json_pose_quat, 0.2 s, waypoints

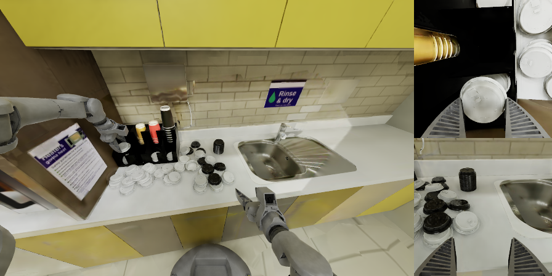R 376 -166 107, 85 4 -53, 5 -100 0, 88. L 665 583 152, 33 15 -93, -94 -2 -34, 68. Base. Camera 58 25 648, 81 0 -58, 0 -100 0
{"right": {"position": [0.376, -0.166, 0.107], "rotation": [0.009, -0.874, -0.021, -0.485], "gripper": 0.088}, "left": {"position": [0.665, 0.583, 0.152], "rotation": [0.172, -0.712, 0.677, -0.071], "gripper": 0.068}, "base": [0.000, 0.000, 0.000]}

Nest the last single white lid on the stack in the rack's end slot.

{"right": {"rotation": [0.010, -0.875, -0.021, -0.484], "gripper": 0.089}, "left": {"position": [0.668, 0.582, 0.123], "rotation": [0.166, -0.715, 0.676, -0.058], "gripper": 0.063}}
